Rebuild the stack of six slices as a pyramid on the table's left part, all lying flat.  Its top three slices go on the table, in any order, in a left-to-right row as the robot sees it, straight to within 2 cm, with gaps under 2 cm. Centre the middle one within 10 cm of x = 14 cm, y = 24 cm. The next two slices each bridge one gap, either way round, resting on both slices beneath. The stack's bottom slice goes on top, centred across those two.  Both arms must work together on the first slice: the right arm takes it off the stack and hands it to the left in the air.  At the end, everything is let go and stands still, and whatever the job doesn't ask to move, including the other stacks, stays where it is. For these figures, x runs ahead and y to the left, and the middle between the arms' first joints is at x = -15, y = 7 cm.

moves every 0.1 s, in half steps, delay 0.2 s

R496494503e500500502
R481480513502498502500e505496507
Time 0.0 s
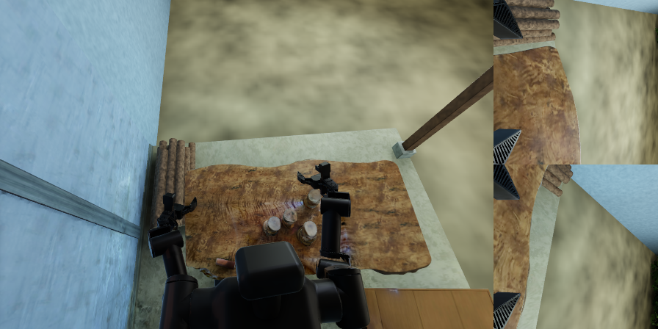C564 R582791392471558576594503534103e584749261 L421793355518559578597500477104e442752227

R461458527506494503500e510494515
R442438536508492503500e515490524
R422424538509490505500e518486530
R402416535509486505500e523482535
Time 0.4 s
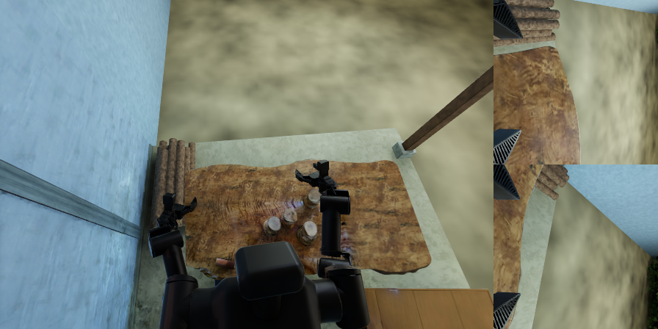C564 R575785396468555577593505536103e585747263 L421793355518559578597500477104e442752227

R388416525506482503500e527478539
R374420510504478499500e530474543
R366430491502476498500e532470544
R363444467497472494500e534466544
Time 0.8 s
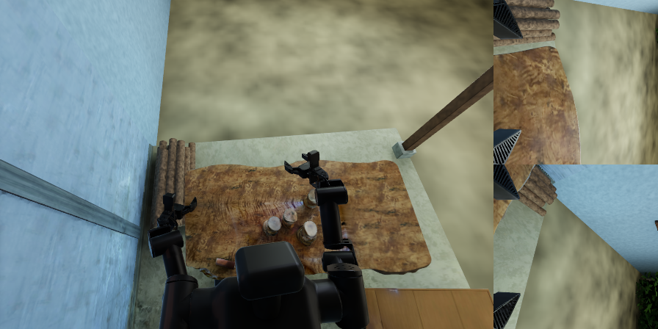C564 R553769400457551574589507546103e590743270 L421793355518559578597500477104e442752227

R370468444492470489500e534462544
R381488423488470483500e536458542
R398512398485468478500e537456539
R422528383484468474500e539454535
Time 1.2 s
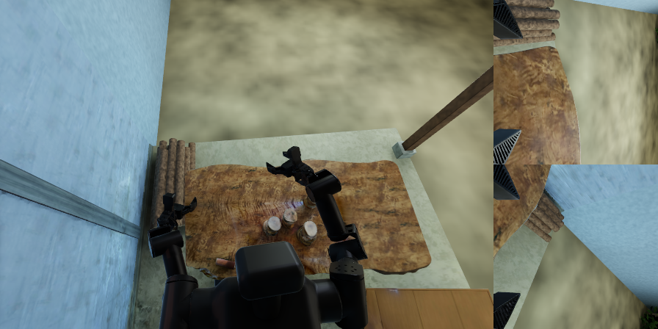C564 R527763389447558561579506562103e597736278 L421793355518559578597500477104e442752227

R451546369482468468500e538454531
R478558362479468464500e536454528
R504562358481470464500e535454522
R530562361481472464500e536456515
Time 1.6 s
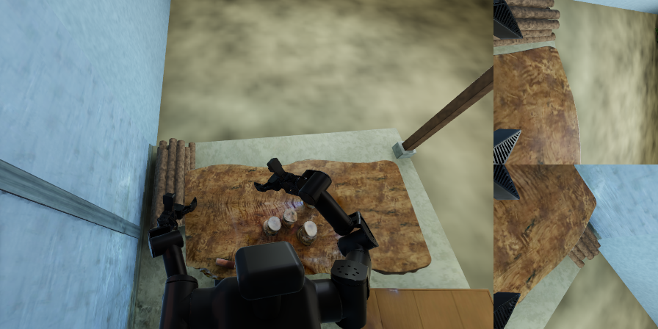C564 R515772362449577540564502577103e604727284 L421793355518559578597500477104e442752227

R549558365481474464500e532458512
R559548379483476466500e528462511
R565540393486478468500e525466507
R563530409488480473500e521470505
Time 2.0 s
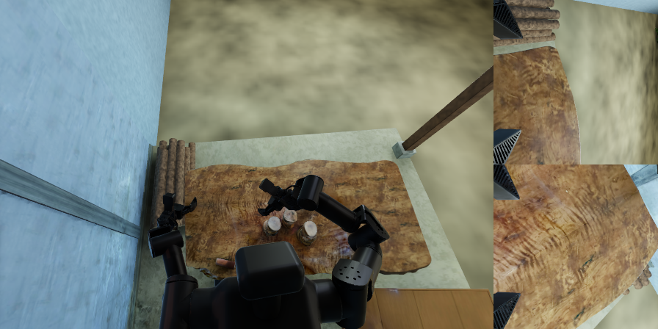C564 R523784334465591520549500587103e611720287 L421793355518559578597500477104e442752227

R555520426489484479500e518476502
R543512446492488485500e512482500
R526506470497494490500e506490501
R511502489e502496502
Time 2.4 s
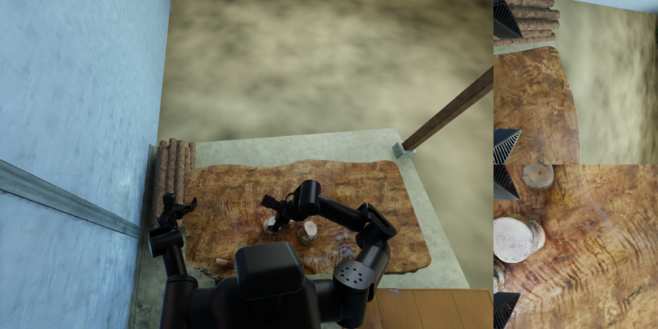C564 R534789319478597509539501592103e614715287 L421793355518559578597500477104e442752227

hold
hold
hold
hold
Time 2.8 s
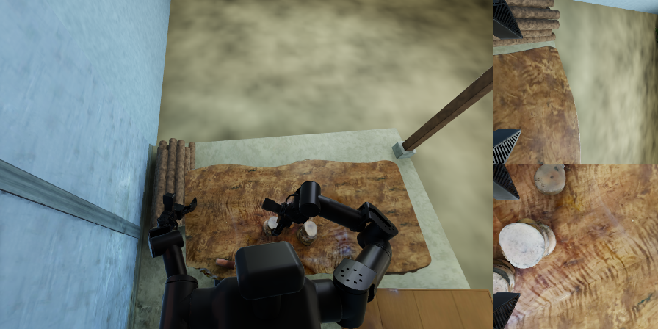C564 R536789317479597508538500593103e614715288 L421793355518559578597500477104e442752227

R502514500500502498491
R502526498497504494491
R497548494495504493492
R497562492495506493500e486498514
R497556490496504497500e498486514
R506542497
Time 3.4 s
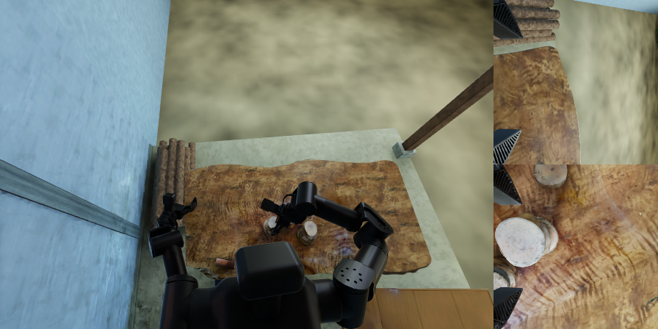C564 R535797317483598507541500591094e612716288 L421793355518559578597500477104e442752227

R504526501
R501520496
R499512496498500500462e504480512
R499508496498500500462e504476516
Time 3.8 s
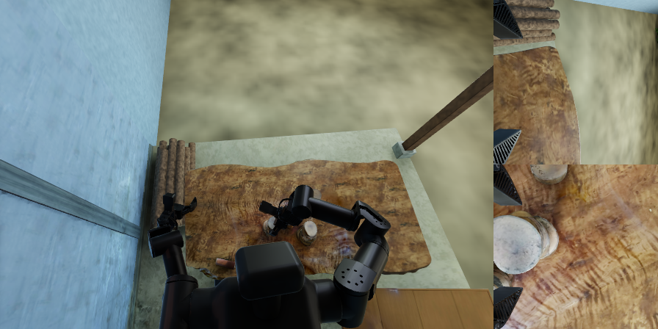C564 R536803317484599507541500591094e612714290 L421793355518559578597500477104e442752227

R507502505502500498468
R503500504502500500485
R500500500500500500486
R500500500500500500485
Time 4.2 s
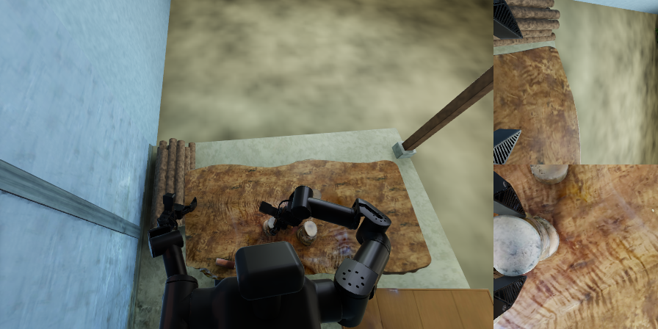C564 R536804317484599507541500591072e612712291 L421793355518559578597500477104e442752227

R500484500 L517496494502504502492
R500468500 L535492487506506503492
R474438519505504507490 L575486470511512507494
R452420534510508515490e504466518 L605482454515518510500e496480408
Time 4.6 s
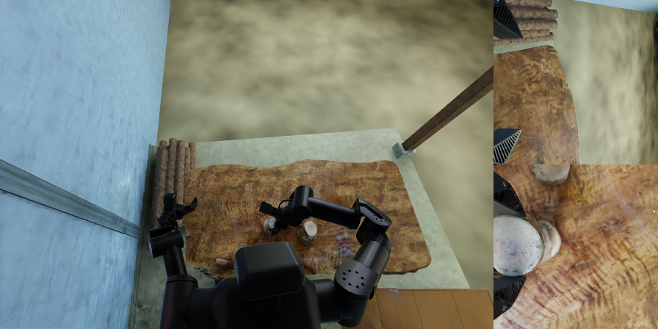C564 R536802316485599506541501591072e612711292 L424791355519557580597502475099e443751223

R419432557518512526490e498478516 L628480443518522512500e484470395
R402456569520516530490 L630488433516526514500
R395470560518518532490 L637484436518526514500
R397474558516518532490 L633484436518524512500e476460426
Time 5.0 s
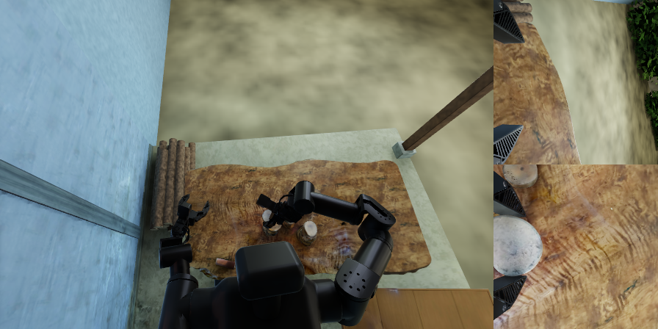C564 R522789326471594518549499587072e612709294 L446785347526547584592515463096e442747209

R417480545513514524490 L635482438518522512500e458460441
R432482535511510521490 L635482436516526514500
R452488522506508515490 L637478438516526512500
R472494514503506510490 L630476443518524512500
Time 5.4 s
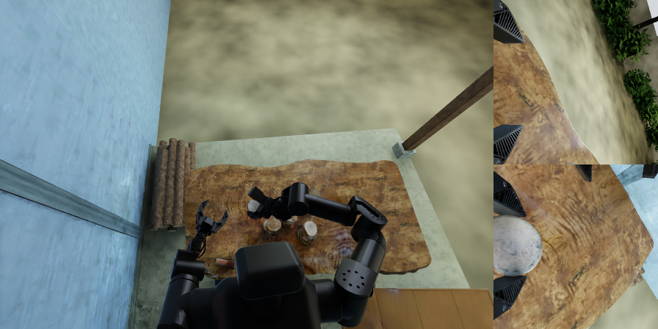C564 R504785337457584532558499581072e608714294 L472779336535538586583530453096e439741197

R487498506 L616486463515520508500e478494501
R494498503 L600494481511516507500e479508521
R496498501 L573506519507510505500
R496498501 L555514547504506501500
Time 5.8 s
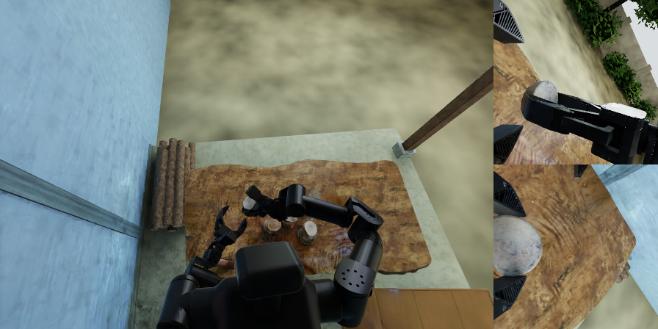C564 R501784338454582534560500580072e607716294 L495776328543532584574542447096e438740196

R498498500 L536514560
L532512556
L522508542e495520551
L516504528e483512541
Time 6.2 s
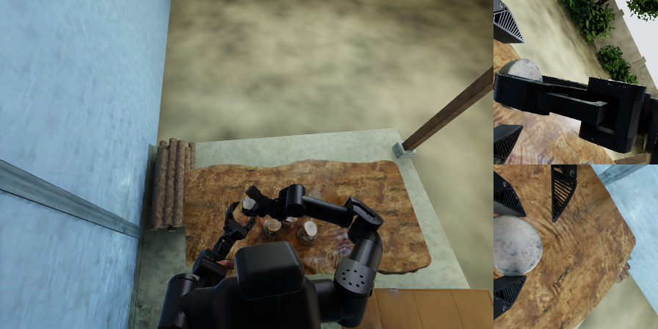C564 R501784338454582534560500580072e607716294 L503780337545531584572543445096e439745204

L508500515500502502460
L505500507500500500460
L502500502500500500463
L502500500500500500480e491500505
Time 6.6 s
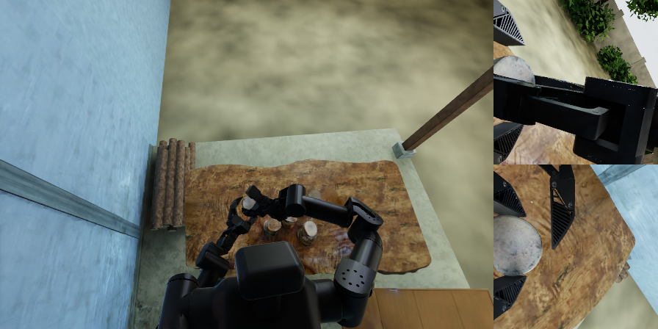C564 R501784338454582534560500580072e607716293 L505780341545531584572543446074e438748210

L500498500500500500486e489500506
L500498502500500500486
L500500500500500500486
L500500500
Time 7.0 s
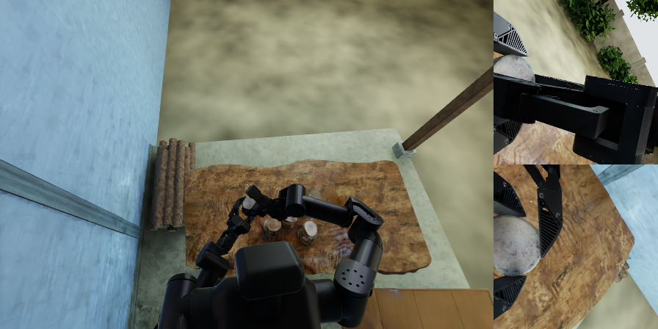C564 R501784339454582534560500580072e607716293 L505780341545531584572543445069e438748211

R500500498500498498514
R500500498500498498514
R498500500500500500512
R500500502500500500505
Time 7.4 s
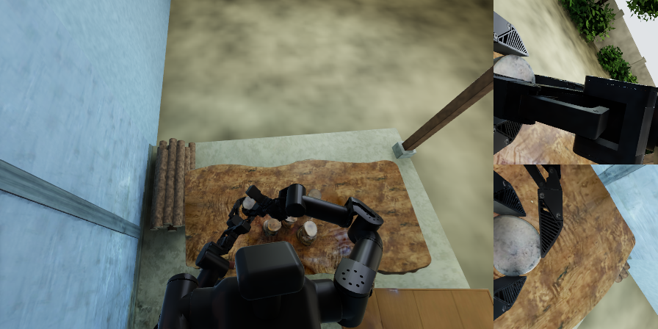C564 R501784338454582534560500580079e607716294 L505780341545531584572543445069e438748211

hold
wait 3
R508484497 L495514505
R513468492 L489530509
R536456479 L475556491493508495490
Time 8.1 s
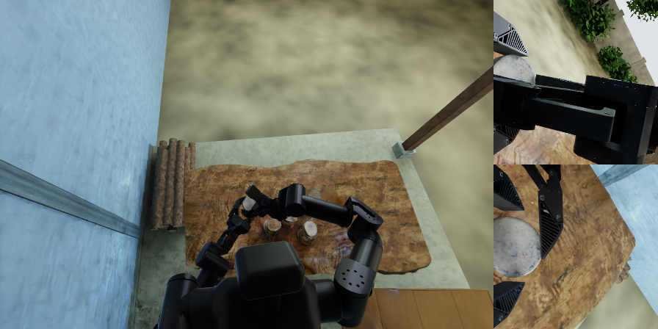C564 R501783337455583533560501580084e608714293 L505781341545531584572543445069e436747211

R558456466 L464570472486518488490
R588490448497496492500 L448590444476528485490
R603522436492490485500 L442596425471536482490
R599554439484482472514 L439596421469536480490
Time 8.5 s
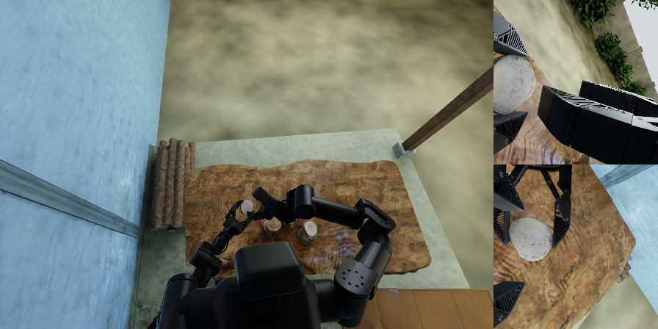C564 R512777331455583532559500581084e615710290 L501793335559533574568530433069e430746214

R590570444479476462514 L438596425469534480490
R566558461482480468512 L453582448478526485490
R551546473484484474505 L463576464485518492490
R534532481490488483500 L486552484493510495490
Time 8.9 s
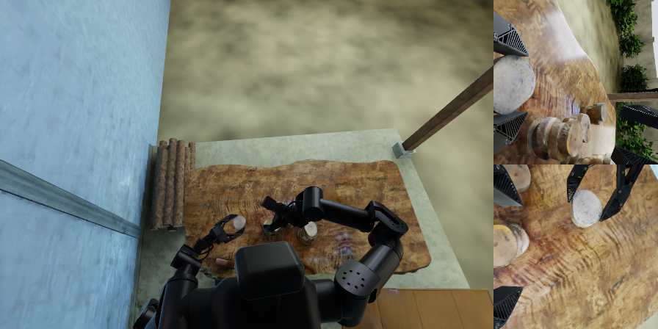C564 R530789319472595516547499589097e620706288 L491811320580535549551505414069e422744219

R519520489495494491500 L494536499
R509508495497498494500 L501516504
R502502498e497492506 L502506500
Re501490504
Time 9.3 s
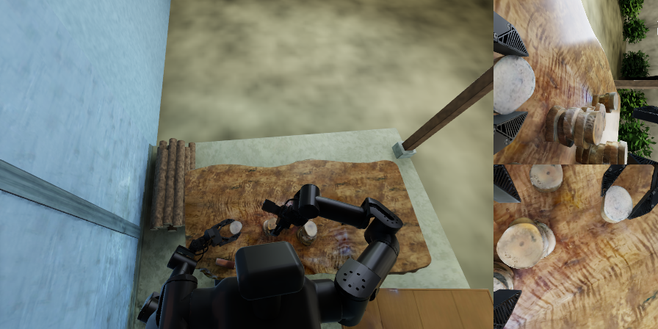C564 R536794316480598509542500591099e617706291 L489819318583534545547501412069e423746224

hold
hold
hold
hold
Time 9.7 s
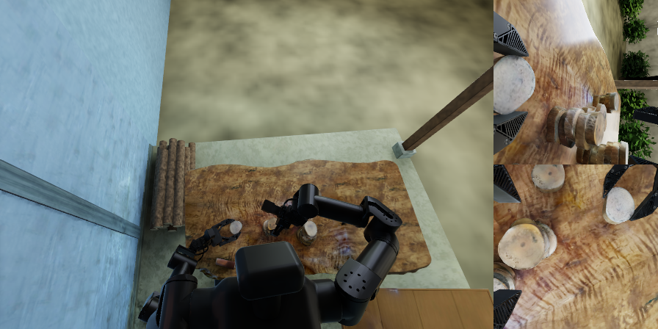C564 R535794316480598509541500591098e616706292 L489819318583534545547501412069e424746225

R500512500 L500508498
R500526500497500496500 L498516498
R501548494495500493500 L498520500
R499560494495498493500 L498516502
R501556490e483510508 L500514502
R499544492e491504505 L500514502
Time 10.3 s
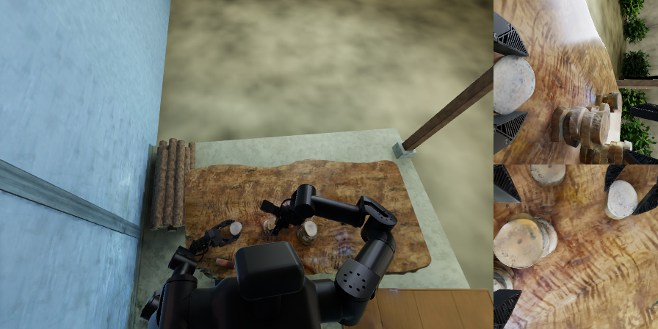C564 R536802317484598508541500591098e614708292 L489822317583534545547501412069e425747226

R502528498 L501510504
R500518498 L499508504
R499512496500500500460 L498504502500502500516
R499508494500500500460 L500504502498502500516
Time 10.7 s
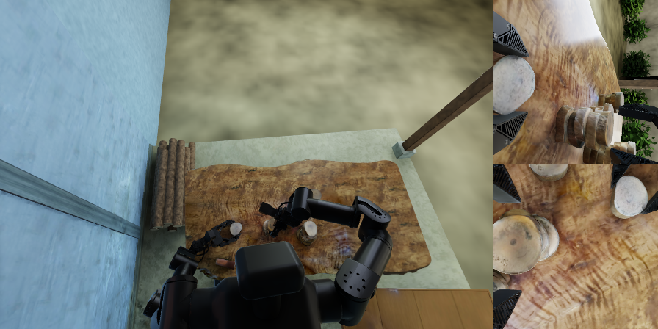C564 R536808317484598507541500591098e612710293 L489824317583534545547501412069e426748228

R499504496500500500463 L501500504500500500514
R500502498500500500479 L500500502500500500506
R500502498500500500484
R500502498500500500484
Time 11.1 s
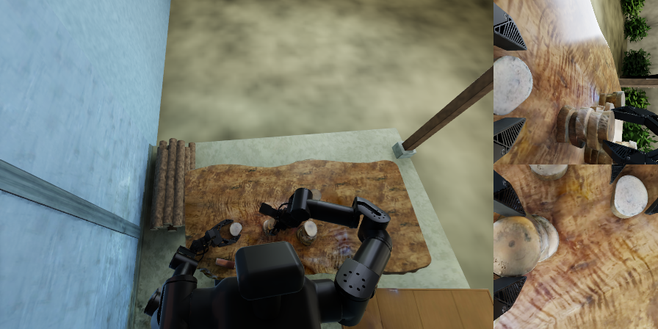C564 R536809316484598507542500591073e612710293 L489824317583534544547501412084e426748228

R500500498500500500484
R500484498 L494486499
R498468498 L492470497
R474434519505504507490 L487448494502496502500
R450410537510508515490 L487434492504494503500
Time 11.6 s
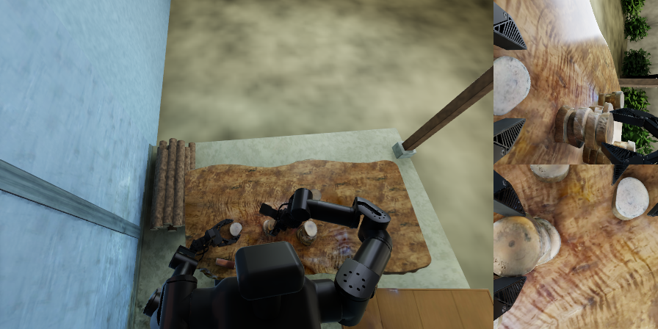C564 R536806315485599506542501591073e612709293 L489822317583534544546500411084e424746225

R419418559517512524490 L504412499513484510514
R398438570520516532490 L517396510520474518514
R391452565518516532490 L533380508525472519511
R397456558518516530490 L536378509527468521505
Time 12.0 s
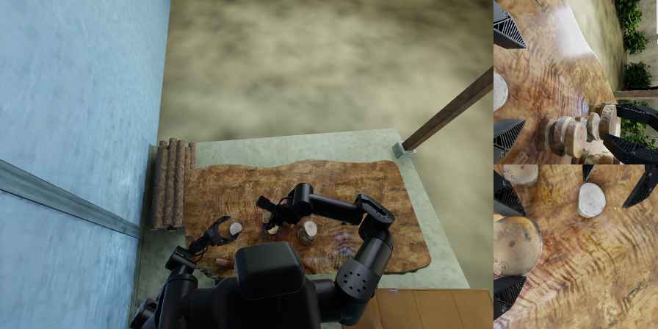C564 R521792325471594518550499587073e612708294 L489805321574536557557513419093e420741214

R414462550516514526490 L536382511527468519500e541486426
R431470539511512523490 L538384513524470517500e556496438
R455482526508508513490 L538418527518476512500
R472488516505504507490 L541444539513484506500
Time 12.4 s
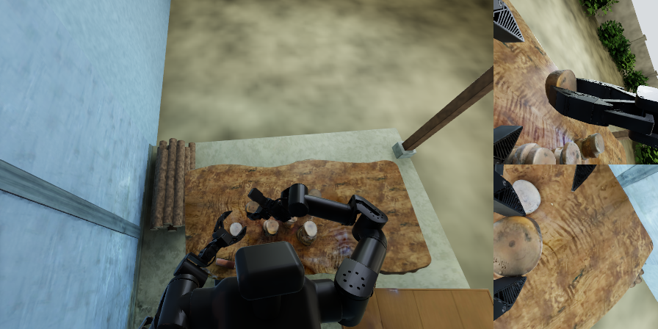C564 R504784336456584532558500581073e608712295 L494783325552534578569538438098e424738202

R485492510 L537482554506492503500
R495494507 L538498562
R496496503 L528510557
R498496502 L522508548
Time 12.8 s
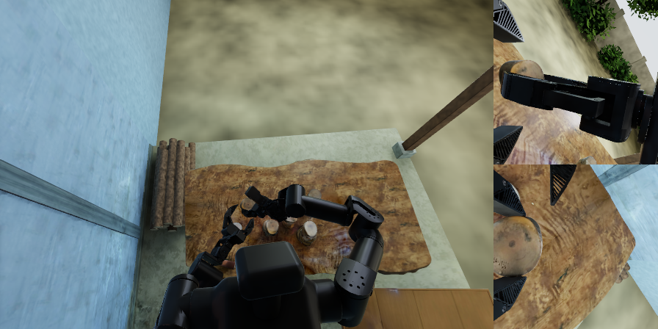C564 R500783337455582534560500580073e607714295 L502778333545532583572542445098e433743203

R498496502 L515506534
R498496502 L511504523
R498496502 L506500513502500500460
L503500506502500500460e490502513
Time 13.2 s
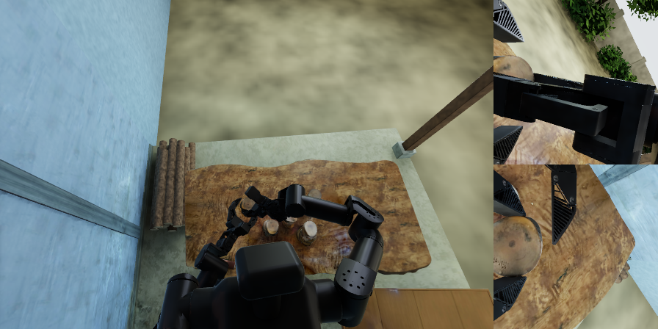C564 R500783338454582534560500580073e607714295 L505780340545531584572543445098e436747210

L500498502500500500463e487500510
L500500500500500500480
L500500500500500500486
L500502500500500500486
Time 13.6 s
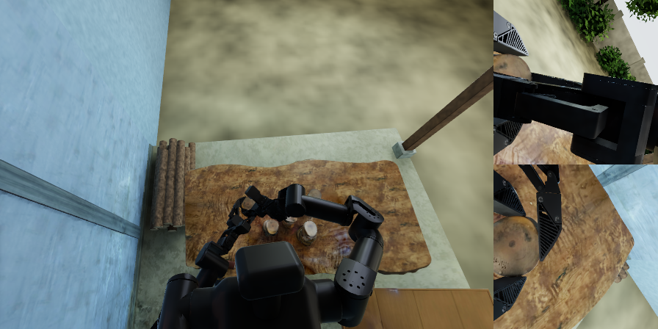C564 R500783338454582534560500580073e607714295 L505780341545530584572543446070e436747212

L500500500500500500486
hold
R500500500500500500514
R500500500500500500514
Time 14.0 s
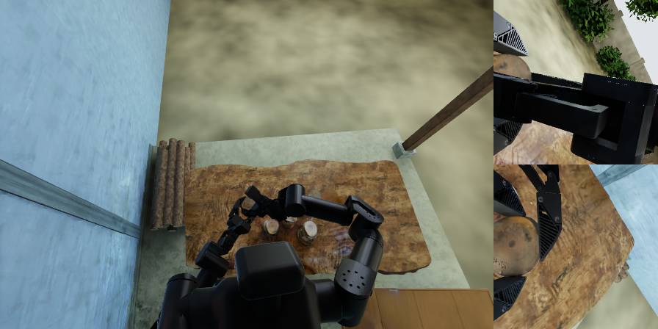C564 R500783338454582534560500580073e607714295 L505780341545530584572543446070e436747212

R500500500500500500512
R500502500500500500506
hold
hold
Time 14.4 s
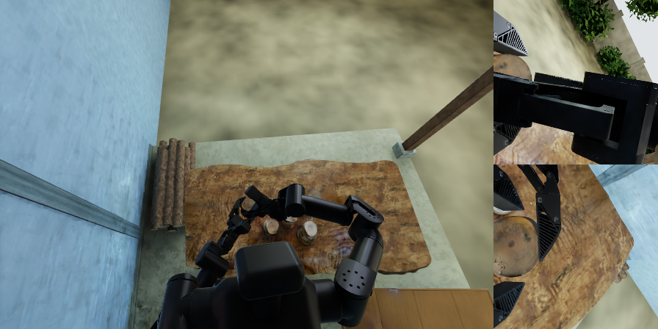C564 R500783338454582534560500580086e607714295 L505780341545530584572543445070e436747212

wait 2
R505488495 L495514505
R511474492 L489530509
R528458482 L467550498496500497490
R545452474 L450556486493502493490
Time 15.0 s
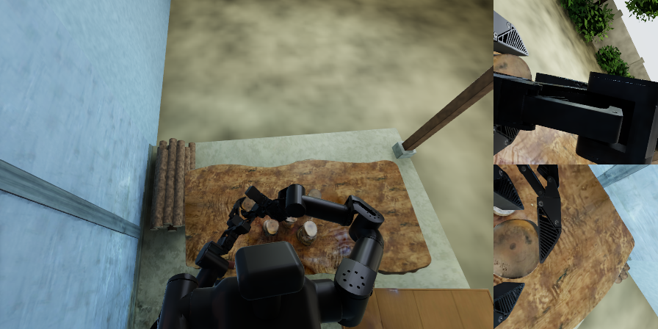C564 R501781336454582534560500580086e609712294 L505782341546530584572542445070e434747212

R573480454497498496500 L424572459486504486490
R591506442495496491500 L410578441479504481490
R591548440487488477515 L398586431477504481490
R579574443479482466515 L402582430477506481490
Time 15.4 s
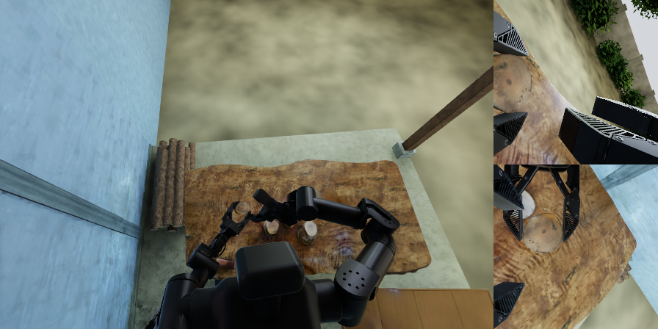C564 R514777328456584532559500581086e616708290 L493794335552531580575528440070e428744210

R567580457479482462512 L404582432477506481490
R558574464479482464505 L407576437481504480490
R547560472484484472500 L427572453486502488490
R537548477487488477500 L447568467489500493490
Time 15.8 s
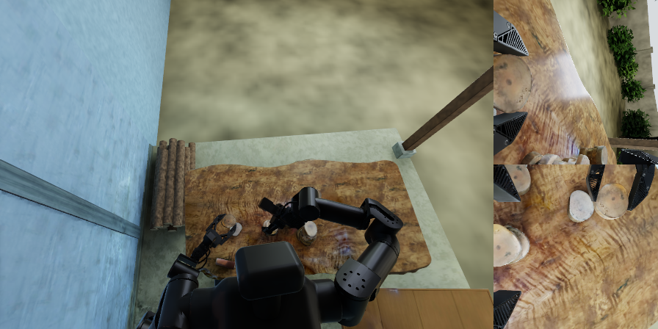C564 R529792317476596513547500588101e616707291 L476808322561532572574507434070e421740208

R524532485492492483500 L476544487495500495490
R515520490495496491500 L492532497
R508508499 L501512504
R504502501e497488508 L501504504
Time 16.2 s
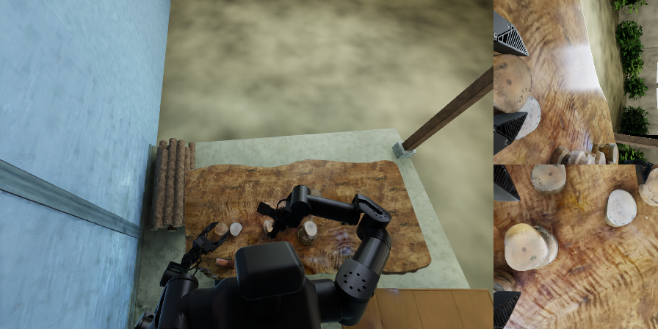C564 R534799314486599506542500591101e611708295 L469818317563534570574501433070e421741210

Re497488508
R504500503
hold
hold
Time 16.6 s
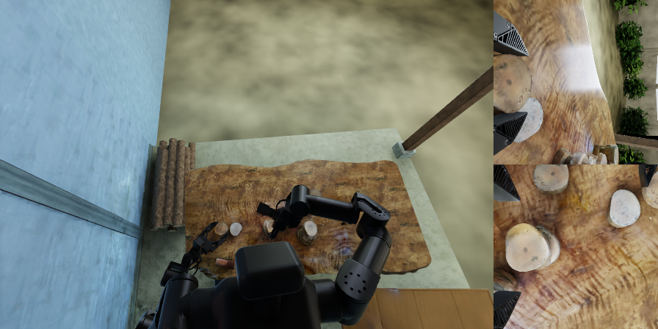C564 R534800313487599505541501591101e611707296 L469819318563534570575501433070e422742211

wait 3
R500512500497500496500 L500506498
R500524500497500494500 L499514496
R500544498497500492500 L500518498
R502562498497500492500 L498518500
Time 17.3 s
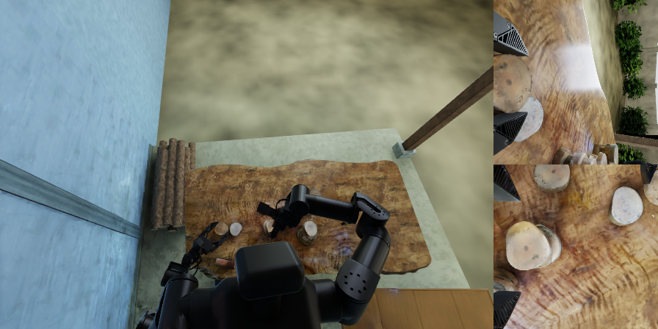C564 R534802314489599505542500591101e609708296 L469820317563533570574501433070e423743212

R499556492e479510509 L498514500
R499544492e487502508 L498514500
R502528500 L500510502
R502520498 L500508502
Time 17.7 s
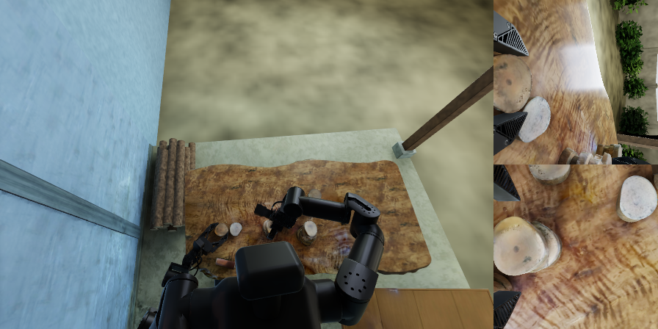C564 R534812314492600503542500591101e605711298 L469823317563533570574501433070e424744214

R500510498500498500460 L500504502498500500516
R499508496498498500460 L500504500498500500516
R498504498500500500464 L500500500500500500514
R498502498500500500479 L500502498500500500506
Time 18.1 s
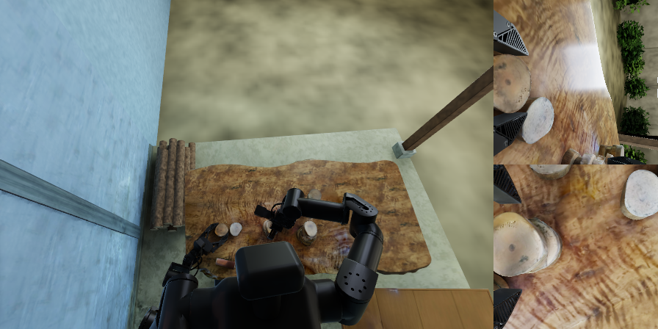C564 R535814314492600503541501591080e605711298 L469824317563534570574501433080e425744215

R497500496500500500487
R498500498500500500487
R498500498500500500486
hold
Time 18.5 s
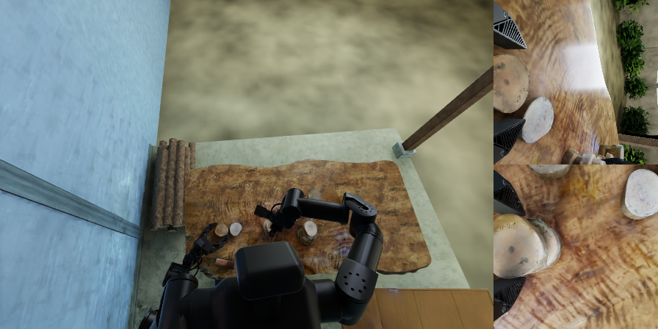C564 R535815314492600504542500591074e605711298 L469824317563534570574501433085e425744214

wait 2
R500482498 L496482497
R500464500 L493466493
R475432521505504507490 L495440491503500504500
R453410540510508515490 L501428490505498505500
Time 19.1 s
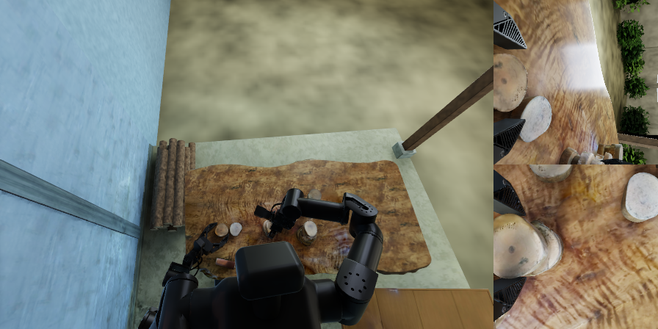C564 R535812313493600502542501591074e605710298 L469821317563534570574501433085e423742212

R424414564517512524490 L535406504512498515508
R405430577520516532490 L562400514517496522508
R399440574520518532490 L581384522521496521506
R402442567518516530490 L579386522521496521500
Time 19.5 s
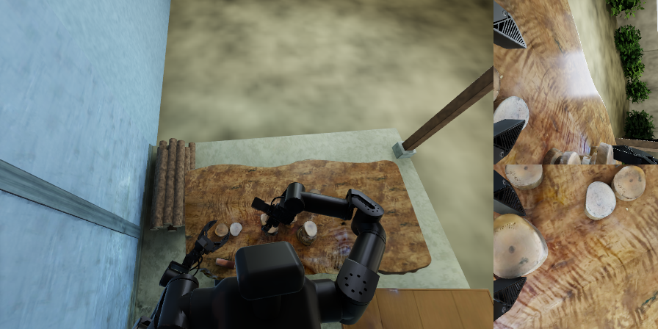C564 R521796324478597513550499587074e606707299 L475804319557535574575514436090e419737204

R416452553514514526490 L582384524521496521500
R434462547513512521490 L582386526521494519500e544512480
R457478530508508513490 L575412533516496514500e550526499
R472484518505504509490 L564436542513496508500
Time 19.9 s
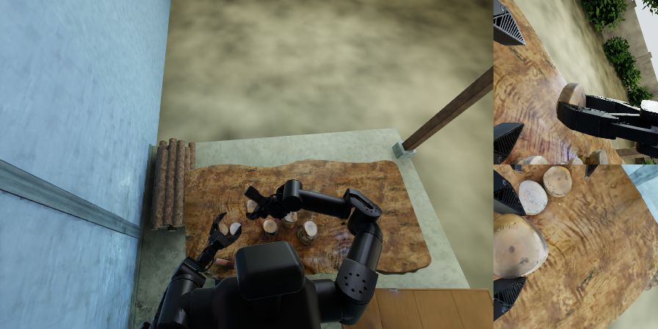C564 R504786336463589527559500581074e604709300 L490783324548533581573537442093e422736200

R489492509 L550472556509498505500
R494496503 L545494565
L532510560
L527508555
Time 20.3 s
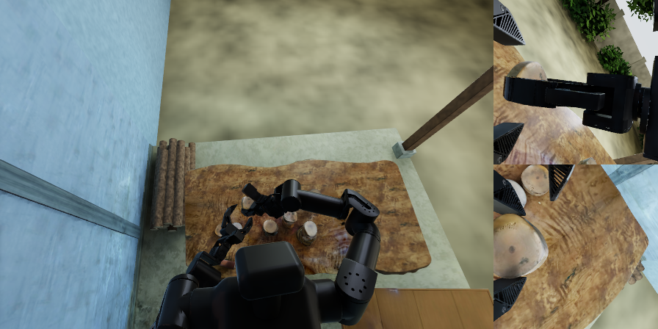C564 R501785338460587529560500580074e603710300 L500778334545532583572542445093e431742204

L519508538
L512504527
L506502513500500500460
L503500508500500500460
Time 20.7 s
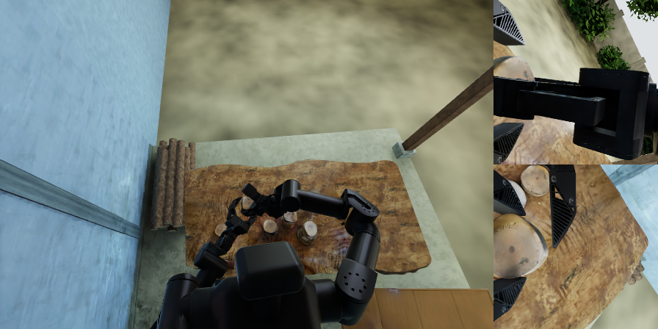C564 R500785338460587529560500580074e602710300 L504780341545531584572543445093e435747211

L500498502500500500464
L500500500500500500482
L502500500500500500485
L502500500500500500485
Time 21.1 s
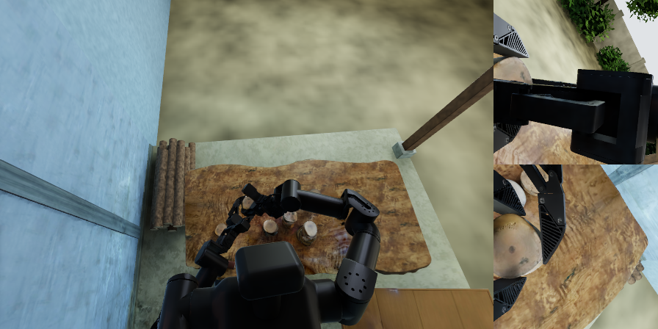C564 R500785338460587530560500580074e602710300 L505780342545531584572543445066e436748213

R498500500500500500514 L502500500500500500485
R498500500500500500514
R500500500500500500512
R504502501500500498506
